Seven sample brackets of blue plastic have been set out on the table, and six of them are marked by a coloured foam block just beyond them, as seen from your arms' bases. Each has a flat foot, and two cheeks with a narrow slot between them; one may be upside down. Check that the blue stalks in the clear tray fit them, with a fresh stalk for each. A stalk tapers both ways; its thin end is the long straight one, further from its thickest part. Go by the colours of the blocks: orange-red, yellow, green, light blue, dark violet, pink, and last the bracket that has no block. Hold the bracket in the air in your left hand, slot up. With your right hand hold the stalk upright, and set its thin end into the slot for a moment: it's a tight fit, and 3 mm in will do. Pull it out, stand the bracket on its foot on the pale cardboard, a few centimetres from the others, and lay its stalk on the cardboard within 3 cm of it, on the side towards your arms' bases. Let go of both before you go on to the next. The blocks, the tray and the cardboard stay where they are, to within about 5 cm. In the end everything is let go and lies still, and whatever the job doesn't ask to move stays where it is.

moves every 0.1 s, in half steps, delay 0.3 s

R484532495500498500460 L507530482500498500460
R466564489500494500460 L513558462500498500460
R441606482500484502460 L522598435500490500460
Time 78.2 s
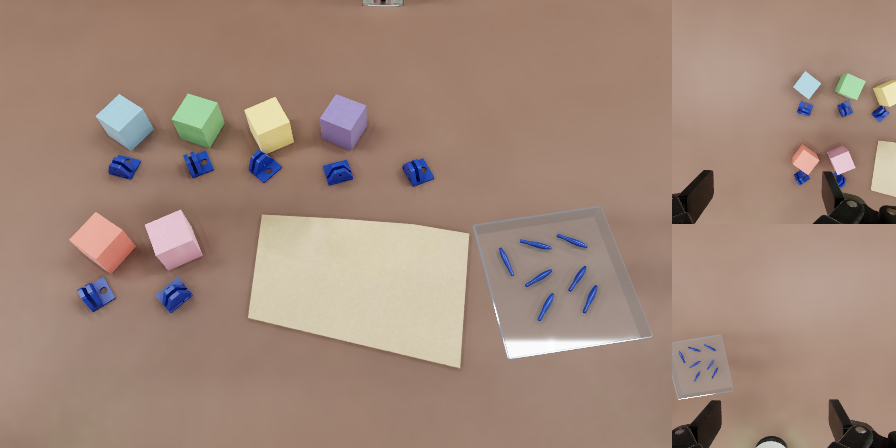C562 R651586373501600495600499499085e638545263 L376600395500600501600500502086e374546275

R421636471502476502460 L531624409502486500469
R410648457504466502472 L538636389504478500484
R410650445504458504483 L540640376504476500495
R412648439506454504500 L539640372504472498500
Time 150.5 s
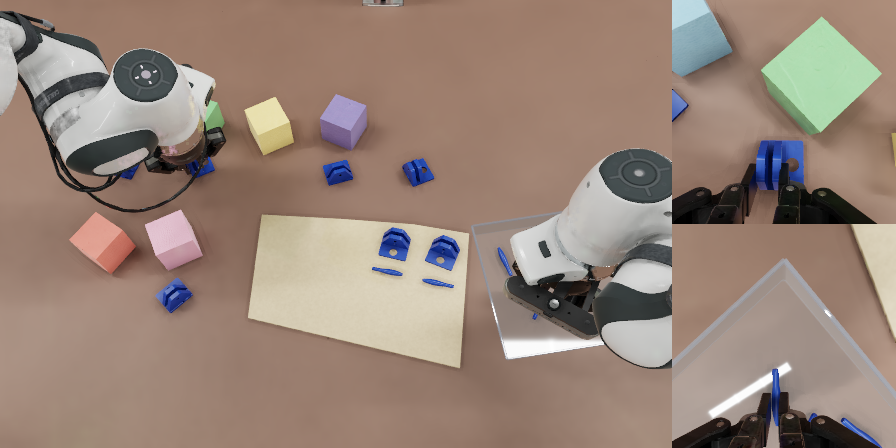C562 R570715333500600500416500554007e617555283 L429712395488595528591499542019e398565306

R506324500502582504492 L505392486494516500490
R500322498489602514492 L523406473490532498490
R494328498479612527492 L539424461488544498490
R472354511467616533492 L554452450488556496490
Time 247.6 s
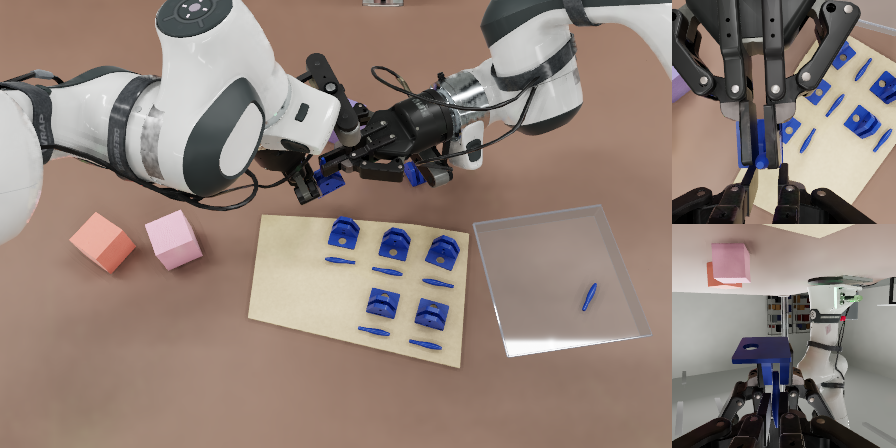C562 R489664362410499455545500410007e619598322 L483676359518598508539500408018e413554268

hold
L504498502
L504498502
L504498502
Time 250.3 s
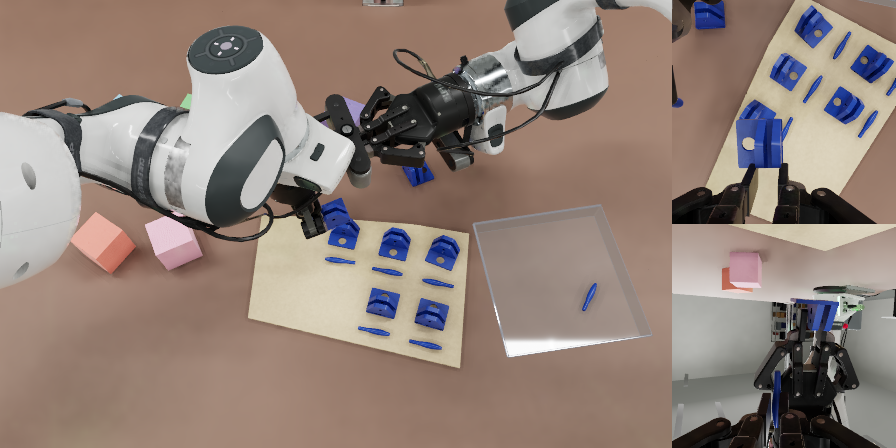C562 R501662367410506458543510410007e625590319 L485687348513599502525499403018e417557267

R627528359566482488492 L478554459505554514490
R627528361568482488492 L478560459503554516490
R627528365568478488492 L481582473503548514490
R627526365566476490492 L484600489502542512490
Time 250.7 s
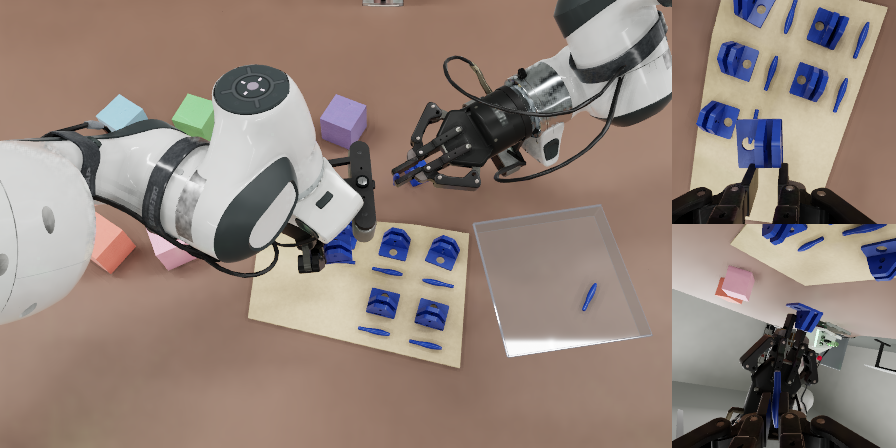C562 R517665353412522458548536420007e631573309 L485692339507600500499500400018e419558266

R623524369564472488492 L482604507502528508490e572556503
R619522374564470488492 L487598520504516504490e570558505
R602518388562468488492 L493576528506506502490
R588516401562466488492 L499556528506504500490
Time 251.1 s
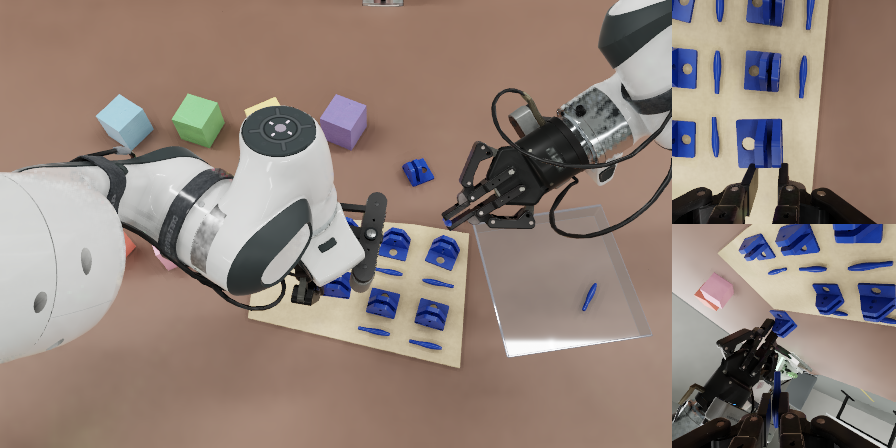C562 R533670339418541460557556440007e632559293 L484702332500600497477498403018e423561265

R561518424560462486492 L501538526506502498490
R540524445560460486492 L499528524504502496490
R525534459557458484492 L497522522504500494490
R515542465554454486492 L495520522504500494490
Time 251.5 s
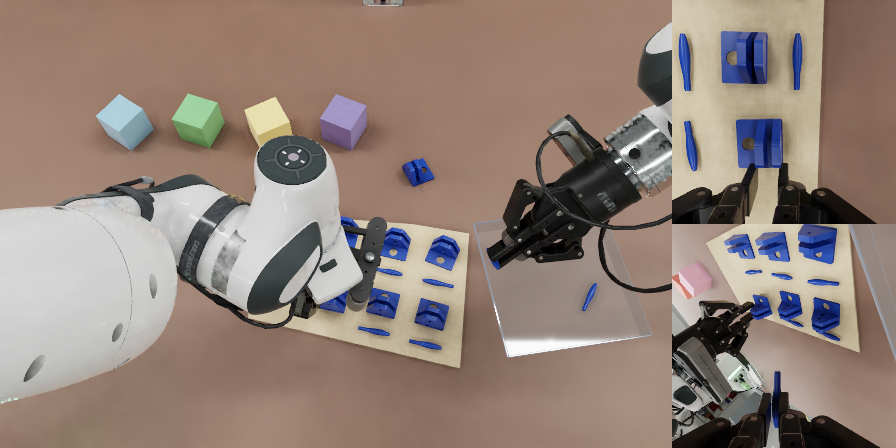C562 R546673328426557465567567468007e630550278 L483710332497600498475497403018e429566265

R511552466551452484492 L495518522504500494490
R509560468547450484492 L495516520504500496490
R509560468545448484492 L495516520504502496490
R507560468543446484492 L495516520504502496490
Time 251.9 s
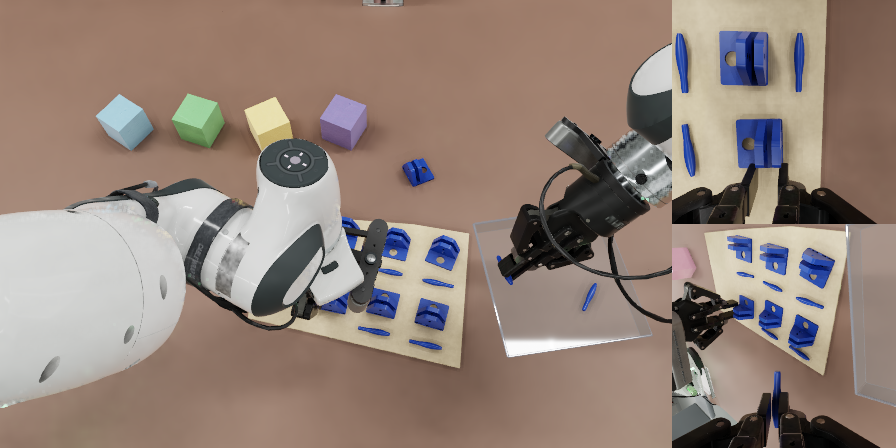C562 R548678327438573472576565501007e627547270 L483711332498600498475497403018e430566265

R505556470539444483492 L495516520504500496490
R505554470537442481492 L493516518
R503550470533440481492 L492512512504500498518
R501548470529440481492 L496506504502500500518
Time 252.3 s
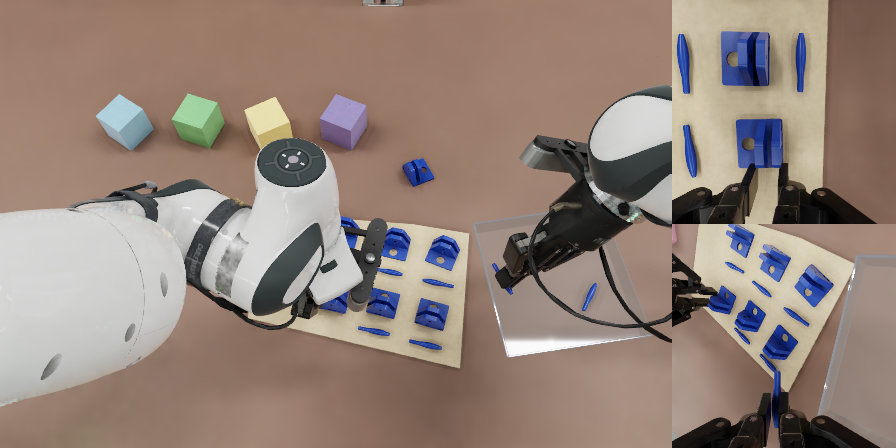C562 R549685327452585480578552535007e624547269 L483712334499600498475498403018e430567265

R477542471527440479492 L494476502502500500518
R451536472525440477492 L492446502502500502511
R411532471521442475492 L469418517500498494500
R379530472517444475492 L447396528497498486500
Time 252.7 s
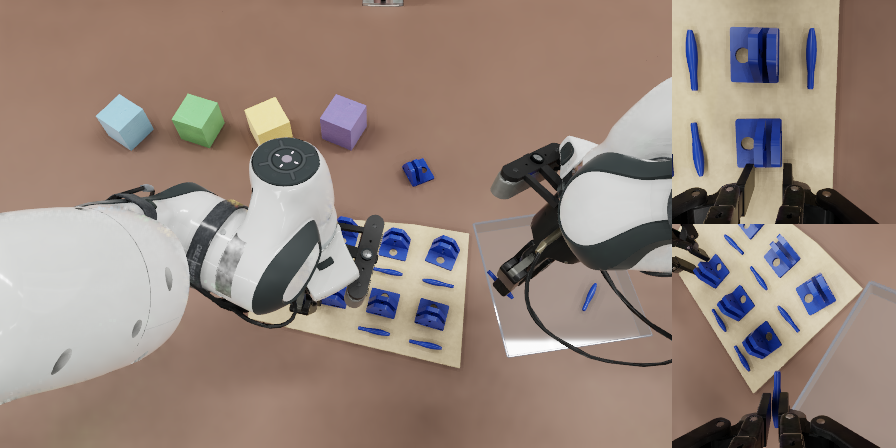C562 R549690327468594487569532565007e622548269 L483713335500600499475499403036e430567266

R359534477513444476492 L415400533491494476500
R355540483511444472492 L387414534487494470500
R359546487507450470492 L375432535485494463500
R364548495505454470492 L377442536484494459500
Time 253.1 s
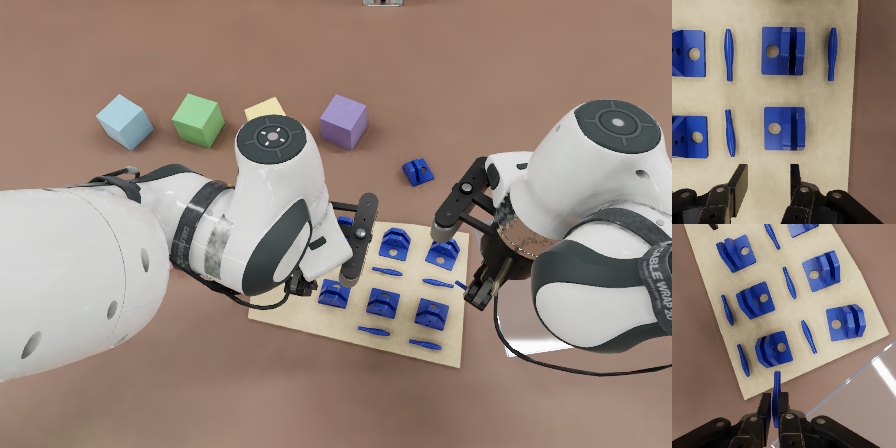C562 R534690325483599497550511586007e617551275 L479703343505600502476503403036e424563268

R364548499499470476492 L383448534486494458500
R364548501495484482492 L395450534489494462500
R368556505495492486492 L415456523489494468500
R370562507496496488492 L432460512489496474500
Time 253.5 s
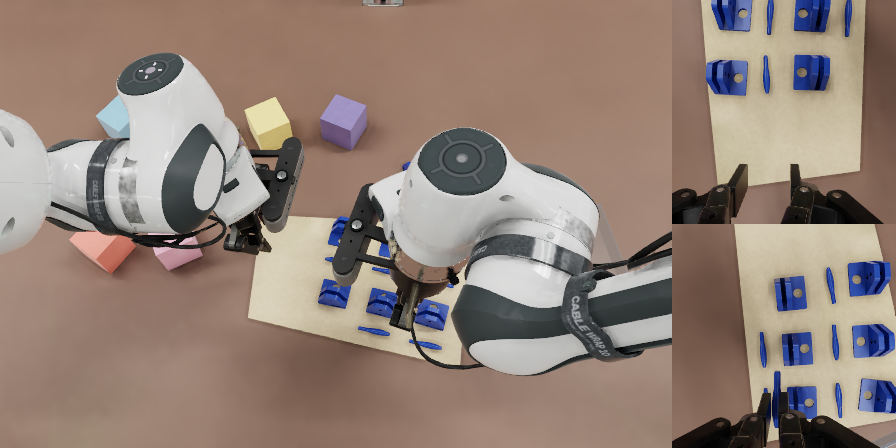C562 R511691323494600502528500596007e605560283 L460695355522598498480502402036e410555275

R406590513496498490492 L464470495489500482500
R439614516494500490492 L489480480492502488500e472488493
R477618517494500490492 L505488470492502492500
R501610514496500488492 L513492468492502494500
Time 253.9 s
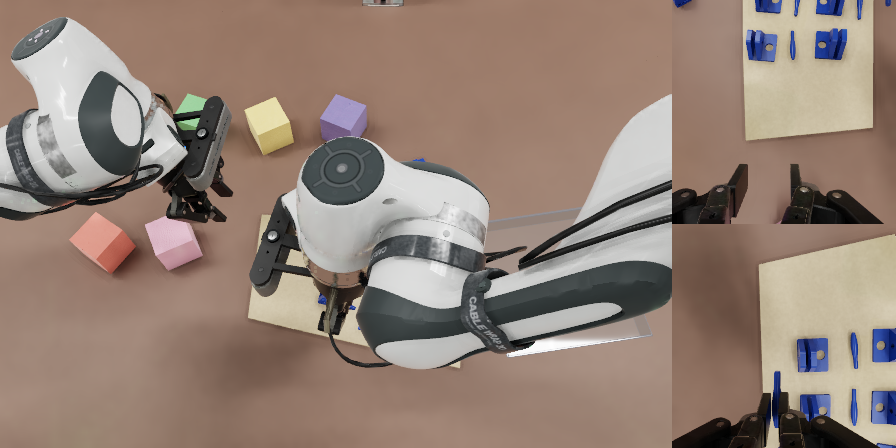C562 R490695324495600502526500597007e593571289 L446691363533594497484503401036e400552280

R510584506498498490492 L513494468492502494500
R510560498498498492492 L509496470494502496500
R512542492498498492492 L505496476494502496500
R516534489498498492492 L501496482
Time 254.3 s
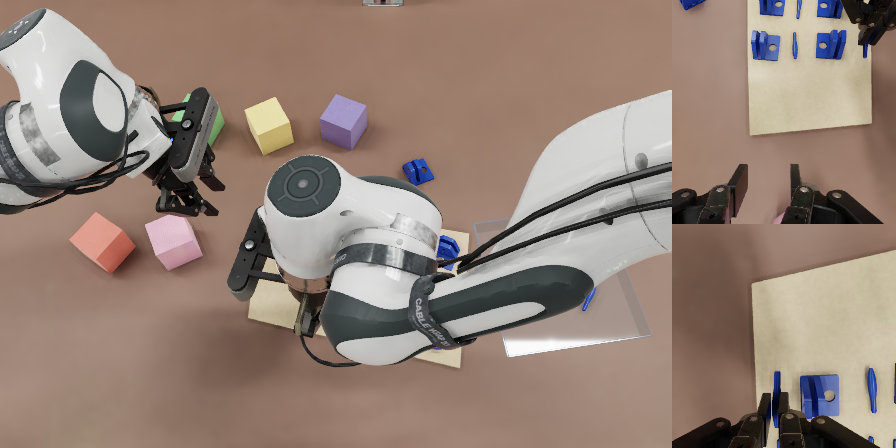C562 R486708327497600500526501596007e586581293 L447689362535593496483502401036e399551280

R518532491500498492492 L502494488
R518534491500498492492 L500494494
R518534491498498492492 L500496496
R518534489498498492492
